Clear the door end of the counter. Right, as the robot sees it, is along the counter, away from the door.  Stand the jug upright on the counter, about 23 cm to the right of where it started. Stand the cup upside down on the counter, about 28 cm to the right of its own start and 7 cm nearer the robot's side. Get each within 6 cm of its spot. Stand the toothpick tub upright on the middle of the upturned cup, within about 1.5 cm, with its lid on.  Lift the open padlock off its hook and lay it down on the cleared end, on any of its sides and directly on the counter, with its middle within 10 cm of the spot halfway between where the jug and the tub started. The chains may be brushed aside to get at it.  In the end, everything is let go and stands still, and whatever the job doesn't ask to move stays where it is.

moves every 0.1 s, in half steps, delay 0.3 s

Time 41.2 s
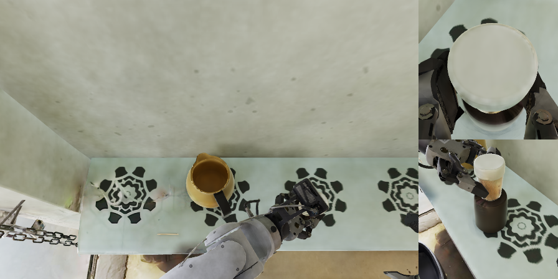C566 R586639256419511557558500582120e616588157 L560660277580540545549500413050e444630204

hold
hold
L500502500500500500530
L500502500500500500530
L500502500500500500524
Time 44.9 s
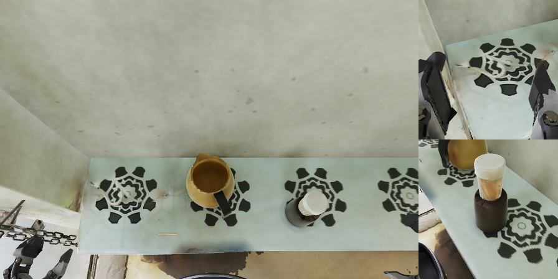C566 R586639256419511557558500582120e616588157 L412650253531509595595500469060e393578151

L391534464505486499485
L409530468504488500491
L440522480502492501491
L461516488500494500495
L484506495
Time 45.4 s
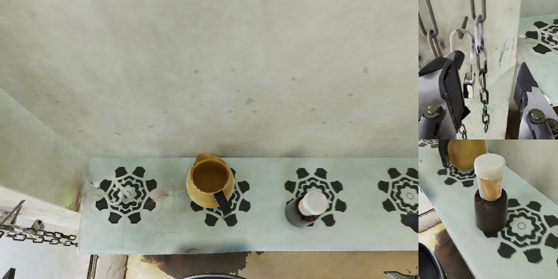C566 R586639256419511557558500582120e616588157 L383658242519504598598500481035e394584153

L496502500
L500502500
hold
hold
hold
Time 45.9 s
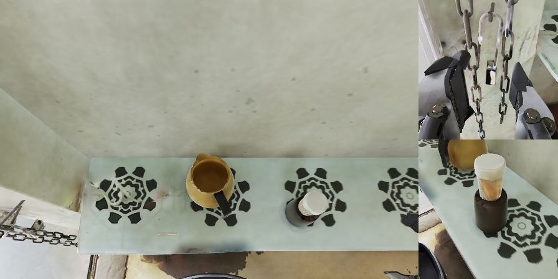C566 R586639256419511557558500582120e616588157 L378660241517504599599500483030e394588155

hold
L504526509
L503550518497500501500
L505582531492502502500
L505604538489502503500
L506604548492502502500
L508592556493500500500
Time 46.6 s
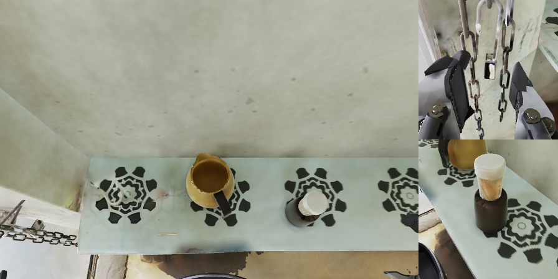C566 R586639256419511557558500582120e616588157 L379672244518508598598500482030e396597162

L508554568
L510522572
L509504559
L509500547
L508498537
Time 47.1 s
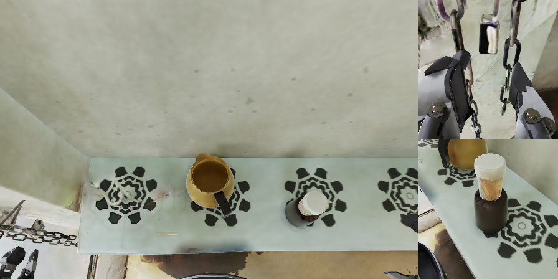C566 R586639256419511557558500582120e616588157 L381688257518513598598500482030e400610174

L507496535
L502498520502500501470
L499498509502500501470
L499500502500500500480
L498500499500500500480
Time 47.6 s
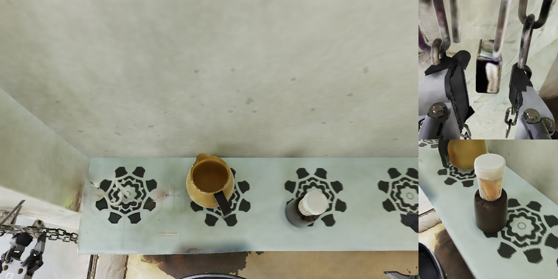C566 R586639256419511557558500582120e616588157 L383688266518512598598500482020e400612177

L498500499500500500480
hold
hold
hold
hold
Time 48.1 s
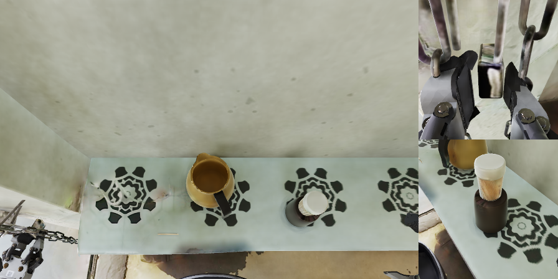C566 R586639256419511557558500582120e616588157 L383688266518512598598500481020e400612178

hold
hold
hold
hold
hold
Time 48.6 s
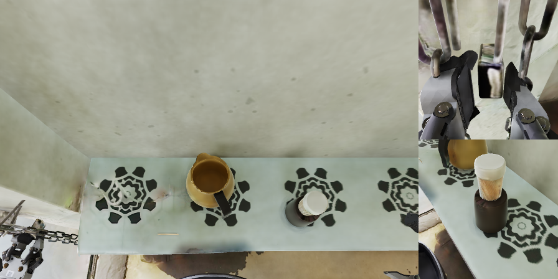C566 R586639256419511557558500582120e616588157 L383688266518512598598500481020e400611177

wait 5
L504488500498498496490
L507476500498498492490
L508468498501500491490
L508468498501500491490
L506478483
L505488465
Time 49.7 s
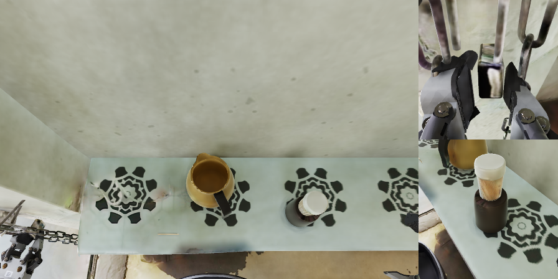C566 R586639256419511557558500582120e616588157 L384685266518513597598495482020e399609174

L504494447
L507492439499500502490
L520478433490502508490
L533462431482506515490
L529460448484506511490
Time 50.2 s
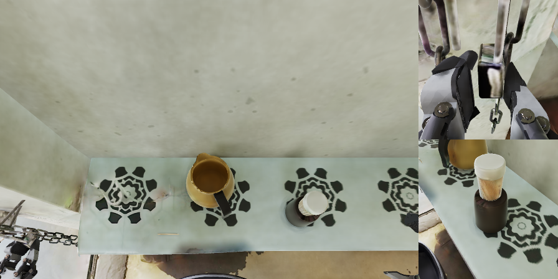C566 R586639256419511557558500582120e616588157 L385682254518515597598494483020e398601165

L522470464489504507490
L512482484
L505490496
L501494503
L501494505
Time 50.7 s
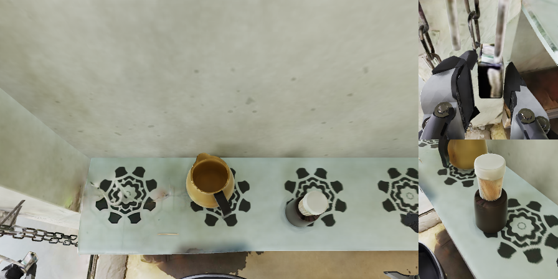C566 R586639256419511557558500582120e616588157 L390677244519527594598500480020e396590155

L501494505
L502494504
hold
hold
hold
